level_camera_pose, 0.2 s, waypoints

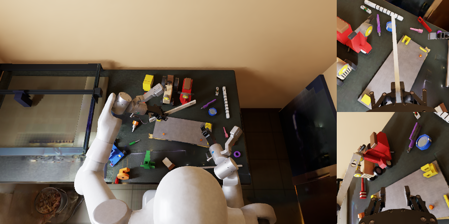R 184 1049 394, -20 45 87, 65 72 -23, 35. L -18 1010 460, 73 67 13, 40 -26 -88, 8. Camera 1191, 0 91 42, 100 0 0
R546762349480545587565572477035 L495753365573567513540474412008

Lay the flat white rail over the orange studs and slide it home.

R541764347480543588552581472034 L509760362574567500528468409000
